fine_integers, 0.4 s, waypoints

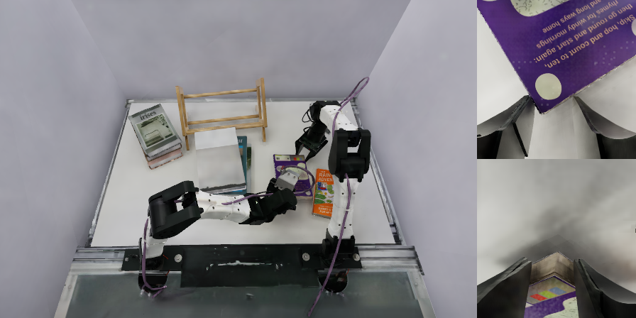R 399 -264 42, -8 7 -99, -68 -74 0, 37. L 208 -148 74, 70 -45 -55, -53 -85 2, 36. Camera -171 8 956, 52 0 -85, -1 -100 0
39861,-26438,4221,-28910,11249,1500,3678,20756,-14752,7389,24509,-6854,13045,3641

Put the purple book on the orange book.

31864,-33883,7477,-28124,12150,4075,3600,20380,-22966,12431,22875,-6446,13724,3558
